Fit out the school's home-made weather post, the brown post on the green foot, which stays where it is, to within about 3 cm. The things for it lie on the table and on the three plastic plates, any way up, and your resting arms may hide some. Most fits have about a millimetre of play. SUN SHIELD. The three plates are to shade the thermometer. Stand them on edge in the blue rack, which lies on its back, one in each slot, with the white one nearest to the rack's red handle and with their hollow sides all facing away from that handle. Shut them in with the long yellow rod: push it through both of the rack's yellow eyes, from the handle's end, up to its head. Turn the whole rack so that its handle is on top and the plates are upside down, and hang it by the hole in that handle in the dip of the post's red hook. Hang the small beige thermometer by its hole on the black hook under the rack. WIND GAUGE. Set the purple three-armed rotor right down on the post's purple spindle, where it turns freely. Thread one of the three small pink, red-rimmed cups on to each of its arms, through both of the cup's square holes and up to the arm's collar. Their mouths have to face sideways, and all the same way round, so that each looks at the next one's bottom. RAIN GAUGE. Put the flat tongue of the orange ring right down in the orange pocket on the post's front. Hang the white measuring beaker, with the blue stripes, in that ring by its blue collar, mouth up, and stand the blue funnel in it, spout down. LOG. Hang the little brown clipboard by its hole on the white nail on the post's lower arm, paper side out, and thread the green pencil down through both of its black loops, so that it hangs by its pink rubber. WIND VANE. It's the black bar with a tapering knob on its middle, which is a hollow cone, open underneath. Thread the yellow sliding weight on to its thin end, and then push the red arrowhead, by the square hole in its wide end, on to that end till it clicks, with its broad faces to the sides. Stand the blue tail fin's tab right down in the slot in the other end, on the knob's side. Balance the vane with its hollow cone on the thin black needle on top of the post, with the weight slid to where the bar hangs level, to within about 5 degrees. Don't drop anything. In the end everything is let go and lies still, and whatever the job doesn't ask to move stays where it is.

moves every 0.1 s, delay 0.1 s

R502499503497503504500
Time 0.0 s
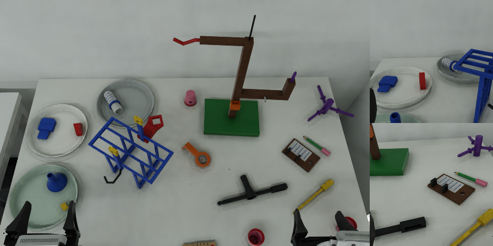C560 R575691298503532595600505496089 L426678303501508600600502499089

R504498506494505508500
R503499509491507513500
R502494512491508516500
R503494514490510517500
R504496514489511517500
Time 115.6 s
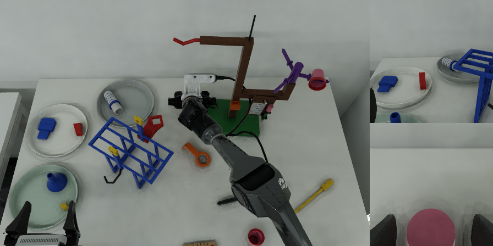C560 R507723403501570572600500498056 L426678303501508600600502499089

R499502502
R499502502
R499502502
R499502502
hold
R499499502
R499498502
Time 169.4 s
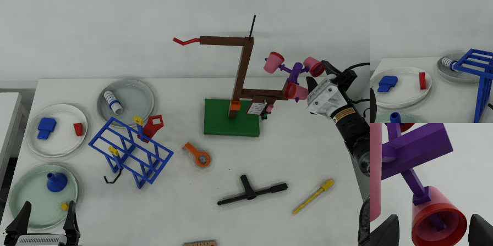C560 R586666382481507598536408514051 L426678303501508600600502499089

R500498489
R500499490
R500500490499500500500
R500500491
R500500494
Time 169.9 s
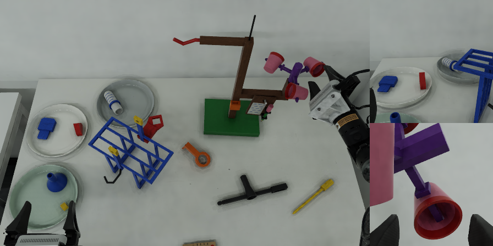C560 R586665378481507598536408514051 L426678303501508600600502499089

R500501497
hold
hold
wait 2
R510493493500505503500
R520486488500510506500
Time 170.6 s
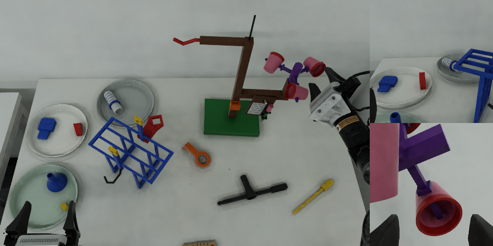C560 R586665377481508598536408514051 L426678303501508600600502499089

R524479483501513511496
R524477482502515516500
R514482484502512521493
R504486487502509524495
R497491490502506525492
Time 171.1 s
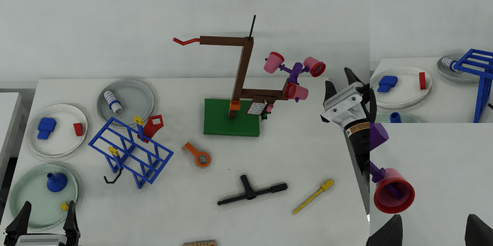C560 R593656370495501600553415503046 L426678303501508600600502499089

R494494492502505525494
R493495493502504525493
R493496493502503525495
R491496493503502525493
R488495493504501525495
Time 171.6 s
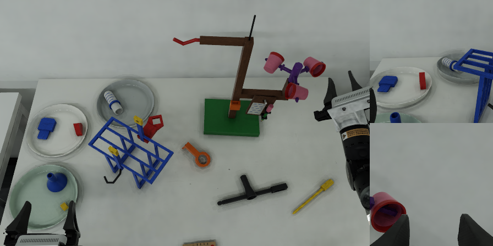C560 R591651366503495600578438494035 L426678303501508600600502499089

R487497493504500525493
R485498493504500524495
R484500493503499524492
R482501493502499524494
R481505493501498524492
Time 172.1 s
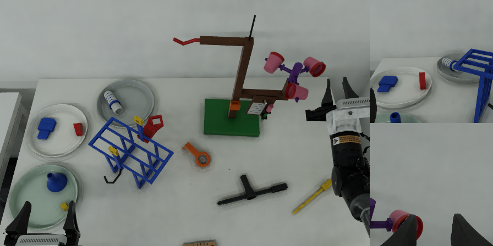C560 R586650362509492599594469489024 L426678303501508600600502499089

R481509493499498524495
R481512492498497523494
R479511492497497523500
R477514490496497522500
R474516489495496521500
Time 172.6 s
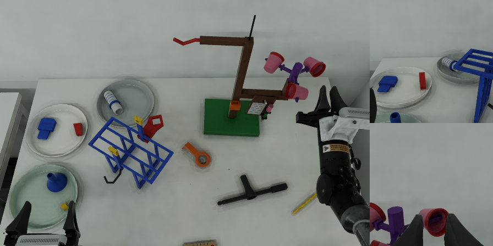C560 R580651357513494599599505488015 L426678303501508600600502499089

R473522488492496511500
R473525489490496503500
R475525491490496496500
R480521495492496494500
R484520499493496491500
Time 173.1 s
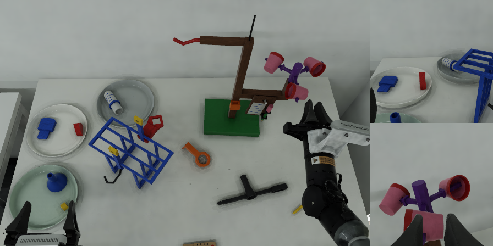C560 R573657351512504599597521487015 L426678303501508600600502499089

R485519503493496489500
R486519504493496488500
R486519505493496488500
R486520505493496489500
R486522506492495489500
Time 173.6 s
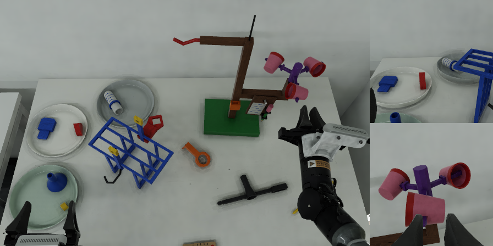C560 R571660350513508599598515486015 L426678303501508600600502499089

R486522506493495489500
R488520505493496487500
R489518505493496485500
R490514505494496487500
R489512505495496490500
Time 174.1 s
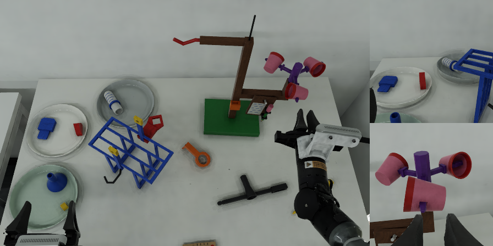C560 R570664349514512598599506485015 L426678303501508600600502499089

R488512506496495493500
R488511506497495494500
R488510506497495494500
R488510506497495494500
R489507505498495494500
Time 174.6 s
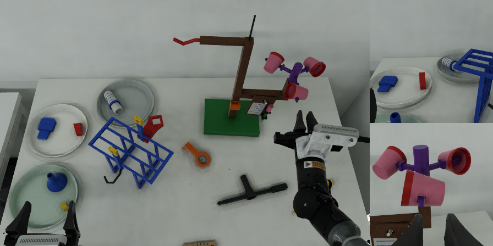C560 R570666350514514598599502485015 L426678303501508600600502499089

R492503503499496496500
R495500502500498498500
R499499501
hold
R501498500
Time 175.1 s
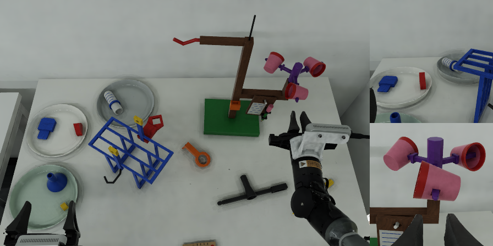C560 R567667351510516598599498490015 L426678303501508600600502499089

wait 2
R502497502
R503495504
R505494506501501500500
R505496506
R504498504501501500500
R503499505
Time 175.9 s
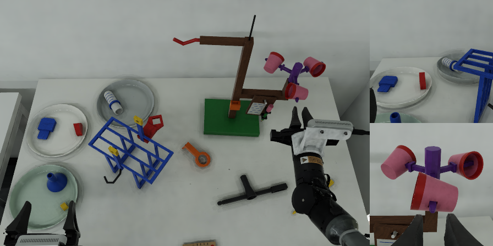C560 R568665352511514598599498489015 L426678303501508600600502499089

R504499506
R504497508
R504497508
R503498508
R504499508
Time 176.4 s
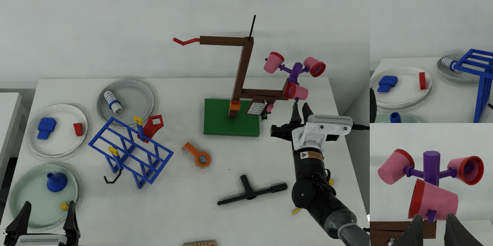C560 R569665355511513598599497489015 L426678303501508600600502499089

R503499508
R503499508
R503499508
R504499508
R504498508
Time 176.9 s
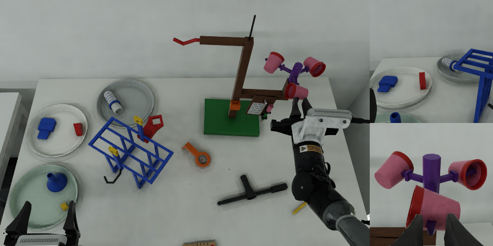C560 R569665359511514598599497489015 L426678303501508600600502499089

R503498508
R502499507
R502500506499500501500
R502501503
R500500500500500500500
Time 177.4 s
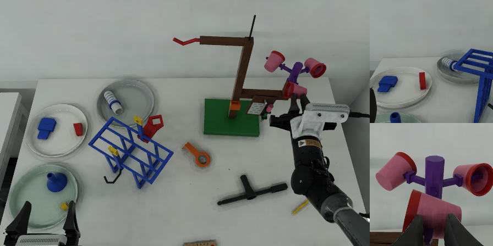C560 R569665362510514598599497490015 L426678303501508600600502499089

R500500500500500500500
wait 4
R502495490502501501500
R502491483503502502500
R502491482503502502500
R503492481503502502500
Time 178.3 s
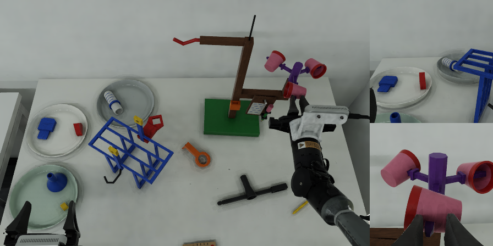C560 R568665360510515598600497491015 L426678303501508600600502499089

R502496481
R502498482
R502498487
R502499489500501500500
R501501490
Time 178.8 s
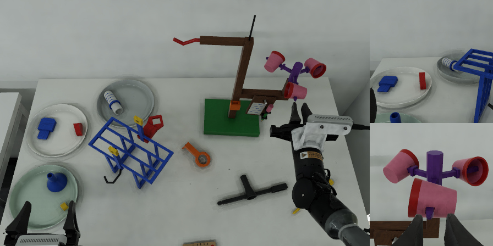C560 R568664355510514599599499490015 L426678303501508600600502499089

R501503489
R500505489499501501500
R501504490
R501502492
R502500494
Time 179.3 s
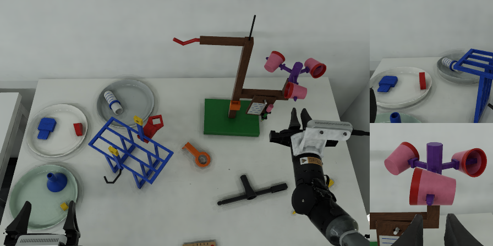C560 R568666352511516598599499489015 L426678303501508600600502499089

R502499495
R502499496
R501499496
R501499497
R501499498
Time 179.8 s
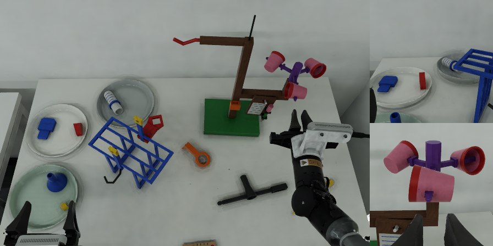C560 R568666351511515598599499489015 L426678303501508600600502499089

hold
hold
hold
hold
R494494500498496504500
R488488500497492508500
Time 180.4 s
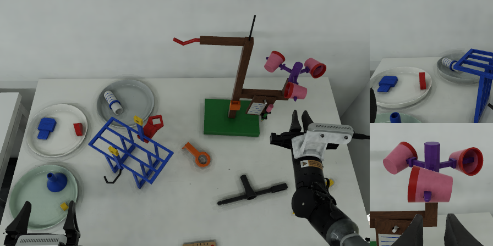C560 R568666350511515598599499489015 L426678303501508600600502499089

R481485503493488512500
R475485507491485513500
R475492515485486510494
R477499522481487507494
R484502523480491504495
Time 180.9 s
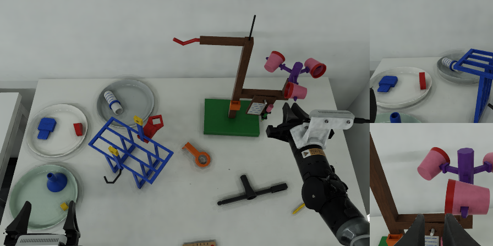C560 R560660353492525597599514504011 L426678303501508600600502499089

R490506521480495503500
R492506515482498501500
R491505512484499500500
R495504510486502500500
R498504509487503499500
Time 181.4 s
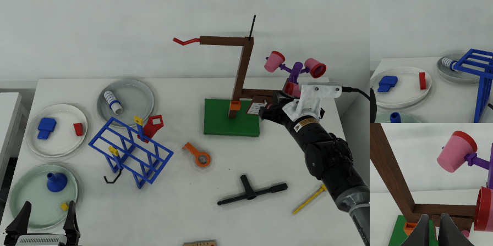C560 R555661360485546588598518508006 L426678303501508600600502499089

R500503508489504499494
R502502507490504499494
R502501506491505499500
R502501505491505499500
R502501505492506499500
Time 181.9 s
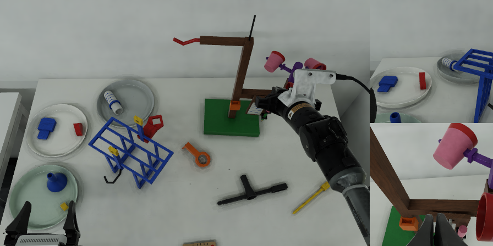C560 R554662364490557581599516502000 L426678303501508600600502499089

R503501504493506499500
R504501503493506498500
R504500503493506498500
R504500502494507498500
R505500501494507498500
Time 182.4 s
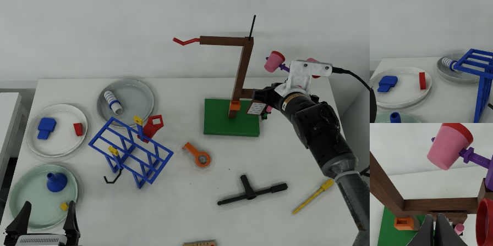C560 R554662366496564577599513494000 L426678303501508600600502499089

R506500501495507498500
R507499501495507497500
R506499501495507497500
R507499500495508497500
R507499499496508497500
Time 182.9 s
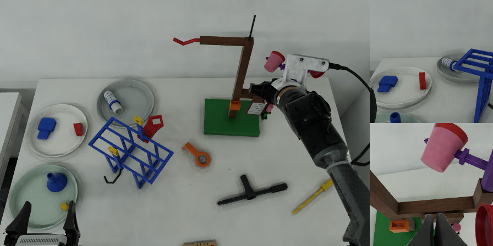C560 R554663368502567574599511487000 L426678303501508600600502499089

R509499499496508496500
R509498499496508496500
R510498499496508495500
R510499498496508495500
R511499497496509495500
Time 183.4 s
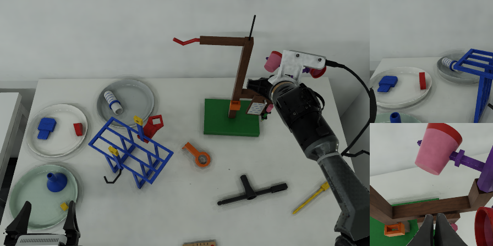C560 R555663370510570571598507480000 L426678303501508600600502499089

R511498497497509495500
R512497497497509495500
R512499496497508495500
R513501494496508494500
R515504499497507495500
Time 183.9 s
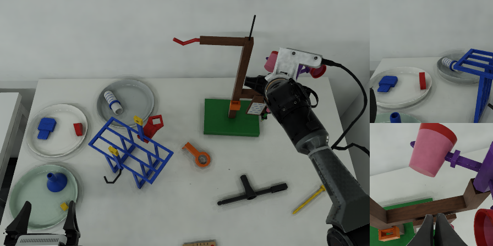C560 R555664371516571568596503473000 L426678303501508600600502499089

R517504503498506496500
R518504505499505497500
R519501505500505497500
R517498503501504498500
R514497503501504498500
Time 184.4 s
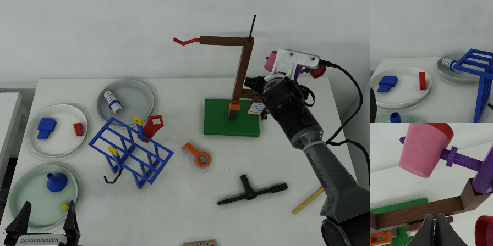C560 R557669373519573566596502471000 L426678303501508600600502499089

R513497503501503498500
R512499503500503497500
R512498504501503497500
R512496502501503497500
R513494500501503498500
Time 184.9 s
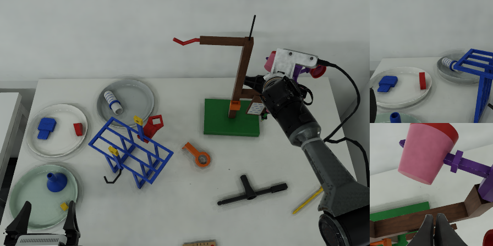C560 R557671376519572567596502471000 L426678303501508600600502499089

R513492498501503498500
R513492497500503498500
R512493496500503497500
R512493496500503497500
R511493496500503498500
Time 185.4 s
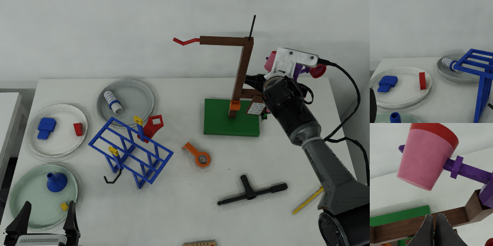C560 R557671377519571568596502471000 L426678303501508600600502499089

R509494496500503498500
R506494496
R503495498
R500497499
hold
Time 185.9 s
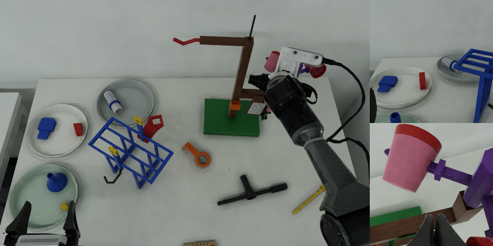C560 R560669376522571567595500469000 L426678303501508600600502499089

hold
hold
R503499492
R508497484
R511500481499499501500
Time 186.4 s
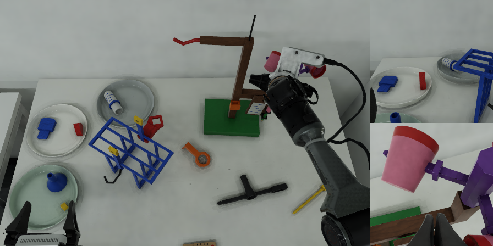C560 R561669374522571567595500468000 L426678303501508600600502499089

R512504483
R514506488
R514508490
R515507494
R516507496
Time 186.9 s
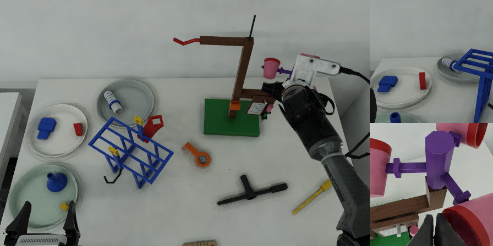C560 R567667368523571567595500468000 L426678303501508600600502499089

R516507499
R516507501
R516509506
R515510511
R514509513
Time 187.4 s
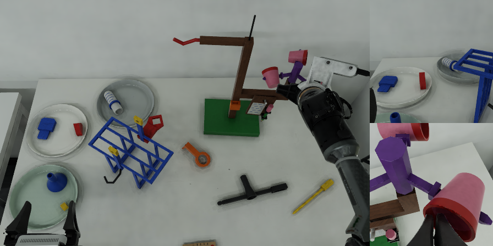C560 R575667367523571567595500468000 L426678303501508600600502499089

R513509515
R510509515
R507508515
R504507514
R502506514
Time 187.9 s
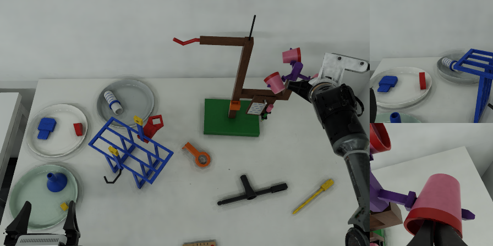C560 R582668370523571566595499468000 L426678303501508600600502499089

R500506513
R500507512
R499507510
R499507510
R494504506501498502500
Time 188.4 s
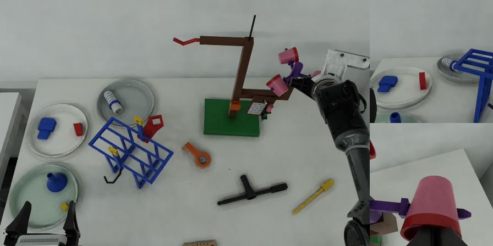C560 R584668372523572566595499468000 L426678303501508600600502499089

R489501502502497501500
R489501500501498502500
R490500499
R491500498
R492500497
